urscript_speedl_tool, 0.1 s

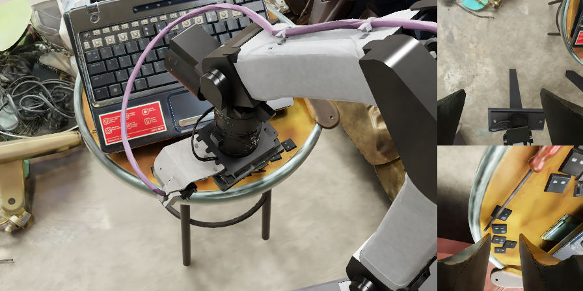R 52 688 377, -2 100 3, -59 -3 81, 31. L -359 396 323, -12 88 46, 97 0 26, 87. Camera 713, 0 87 50, 100 0 0

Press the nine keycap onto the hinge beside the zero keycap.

speedl(in_tool([-0.001, -0.009, 0.022, 0.09, -0.01, 0.00]), a=5) # right
rq_move(163) # right
speedl(in_tool([0.000, 0.000, 0.000, 0.00, 0.00, 0.00]), a=5) # left
rq_move(0) # left
